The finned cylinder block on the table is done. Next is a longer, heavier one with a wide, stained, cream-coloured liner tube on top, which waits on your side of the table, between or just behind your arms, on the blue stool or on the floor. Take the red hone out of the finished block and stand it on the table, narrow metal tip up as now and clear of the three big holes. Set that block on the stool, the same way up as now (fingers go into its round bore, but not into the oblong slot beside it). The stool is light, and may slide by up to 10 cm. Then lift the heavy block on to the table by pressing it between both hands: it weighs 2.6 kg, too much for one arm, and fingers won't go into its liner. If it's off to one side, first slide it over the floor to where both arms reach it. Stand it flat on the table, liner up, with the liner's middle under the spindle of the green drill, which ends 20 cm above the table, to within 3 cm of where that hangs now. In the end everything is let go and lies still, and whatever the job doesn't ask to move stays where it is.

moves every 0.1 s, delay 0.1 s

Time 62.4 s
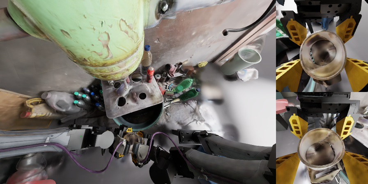C568 R490629230418553523526497597092 L482630232571567479472500404092

R479427507499489520490 L512428521499499481490
R478426509499489520490 L512426523500499480490
R479429505499490520490 L513430518500500480490
R479426508501490520490 L512425521502500479490
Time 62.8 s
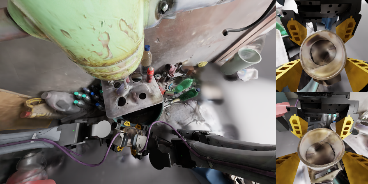C568 R489624238417552519521497598092 L481625239572567483477500403092

R480431499500492520490 L514430513501502479490
R479426508500491521490 L513427521502501478490
R481430503501492520490 L514430516502502477490
R480425510502490521490 L513425523503500477490
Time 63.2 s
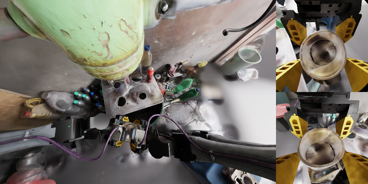C568 R488622243416552517519498598092 L479623244572567484480499402092

R481427504502491521490 L515427516504501477490
R482429497502491521490 L515429511504502477490
R482428505503491521490 L515428518505501477490
R482429504503492522490 L515429516505502477490
